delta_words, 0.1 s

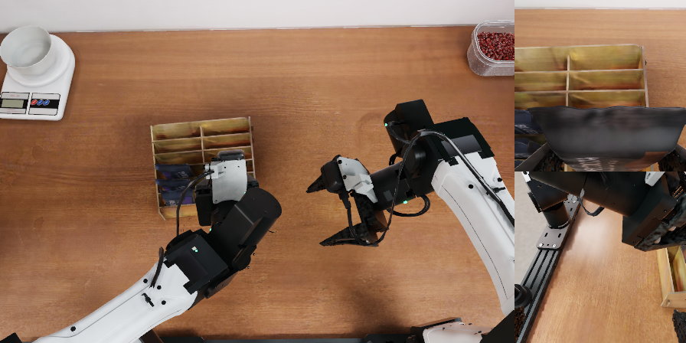R 87 666 192, -85 48 -22, -17 14 97, 86. L -64 722 280, -8 50 86, 100 2 9, 51. Camera 901, -2 93 37, 100 2 0

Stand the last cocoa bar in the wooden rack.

R right 0 open 1 L left 1 down 12 near 1 tipnear 1 tipleft 1 close 10
